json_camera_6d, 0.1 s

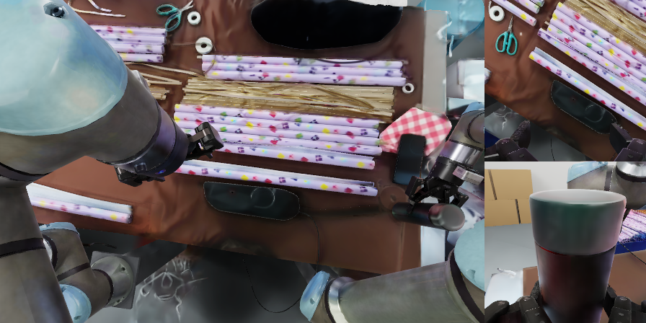R 513 154 693, -32 90 29, -93 -36 10, 65. L -99 5 426, 6 18 98, 91 -42 3, 88. Camera 838, -5 -15 -99
{"right": {"position": [0.513, 0.154, 0.693], "rotation": [-0.193, 0.233, -0.953, -0.929, -0.356, 0.101], "gripper": 0.065}, "left": {"position": [-0.099, 0.005, 0.426], "rotation": [-0.415, -0.890, 0.187, 0.908, -0.418, 0.026], "gripper": 0.088}}

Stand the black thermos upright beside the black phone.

{"right": {"position": [0.512, 0.154, 0.697], "rotation": [-0.193, 0.230, -0.954, -0.929, -0.355, 0.102], "gripper": 0.026}, "left": {"position": [-0.099, 0.005, 0.426], "rotation": [-0.415, -0.891, 0.187, 0.908, -0.418, 0.026], "gripper": 0.088}}
